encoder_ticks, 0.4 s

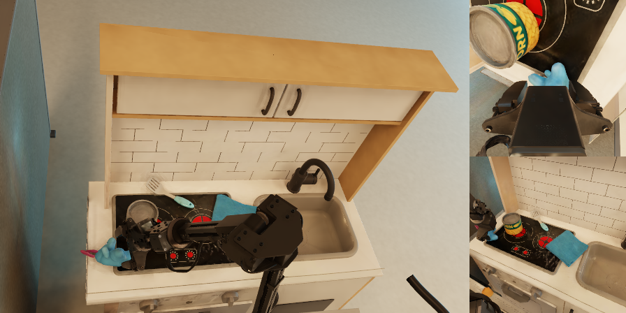R joints 41 8 46 12 9 103, 224 200 49, 33 28 -90, -88 -25 -40, 51. Camera -209 241 879, 61 -27 -75, -15 -96 23
2518,2141,2573,2180,2152,3214,51

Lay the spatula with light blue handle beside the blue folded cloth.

2413,2041,2493,2164,2424,3297,51
